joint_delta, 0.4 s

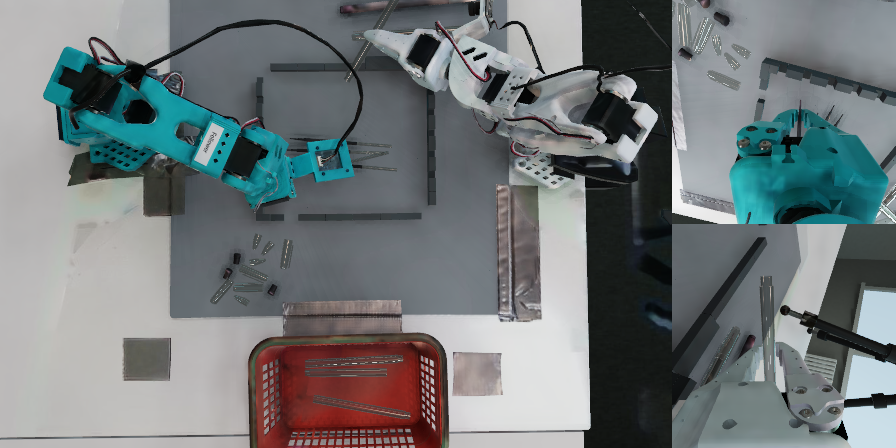R joints 31 -33 91 -35 3, 100 -36 70, 43 82 -38, 17 34 93, 8. L joints 28 -17 37 59 -50, -75 56 45, -8 -14 -99, 95 28 -12, 2. Camera -117 -19 865, 1 2 -100, 5 -100 -2

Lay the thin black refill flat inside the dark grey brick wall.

R500500500500500492 L470622406552323498
